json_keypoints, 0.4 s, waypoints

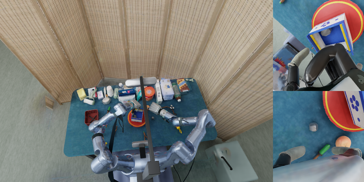R 417 -148 134, 6 2 -100, 64 77 5, 51, tips -11 86 127, -22 133 146, -32 80 99, -43 85 79, -59 88 69. L 402 22 186, -45 -5 -89, 69 -65 -32, 43, tips 15 89 125, 33 131 145, 27 81 76, 46 85 70, 60 86 57. Camera -117 35 1324, 54 -3 -84, -8 -100 -2
{"right": {"points": [409.8, -150.2, 254.0, 394.2, -175.3, 132.3, 439.9, -120.8, 136.1], "thumb": [-10.5, 86.3, 126.9], "index": [-21.8, 132.8, 146.0], "middle": [-31.8, 79.7, 99.4], "ring": [-43.0, 84.8, 78.6], "little": [-59.3, 87.9, 68.6]}, "left": {"points": [455.7, 27.1, 293.4, 423.1, 1.2, 176.5, 379.9, 42.0, 196.4], "thumb": [15.2, 89.4, 124.9], "index": [33.5, 131.0, 144.6], "middle": [27.2, 81.0, 75.8], "ring": [45.7, 85.3, 70.0], "little": [60.3, 85.8, 57.4]}}

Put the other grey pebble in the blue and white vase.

{"right": {"points": [408.8, -163.7, 165.3, 368.2, -164.0, 47.1, 427.2, -127.2, 47.2]}, "left": {"points": [455.4, 26.9, 296.9, 425.5, -1.3, 178.9, 377.7, 43.9, 200.6], "thumb": [15.0, 89.9, 124.3], "index": [33.6, 130.2, 144.5]}}
